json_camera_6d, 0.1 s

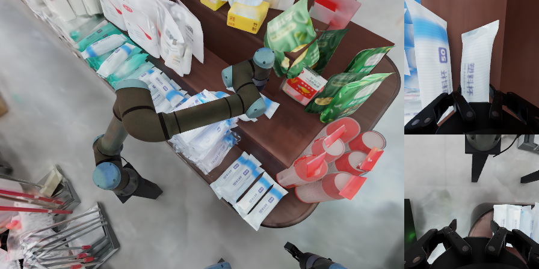R 391 507 800, 4 36 93, -71 -65 28, 88. L 264 -195 993, 13 26 96, 65 -75 12, 69. Camera 1188, -5 -36 -93
{"right": {"position": [0.391, 0.507, 0.800], "rotation": [-0.704, 0.672, -0.230, -0.709, -0.645, 0.284], "gripper": 0.088}, "left": {"position": [0.264, -0.195, 0.993], "rotation": [-0.747, -0.607, 0.271, 0.651, -0.750, 0.116], "gripper": 0.069}}

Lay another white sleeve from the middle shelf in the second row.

{"right": {"position": [0.391, 0.507, 0.800], "rotation": [-0.704, 0.672, -0.230, -0.709, -0.645, 0.285], "gripper": 0.088}, "left": {"position": [0.263, -0.200, 0.975], "rotation": [-0.747, -0.606, 0.273, 0.650, -0.751, 0.111], "gripper": 0.029}}
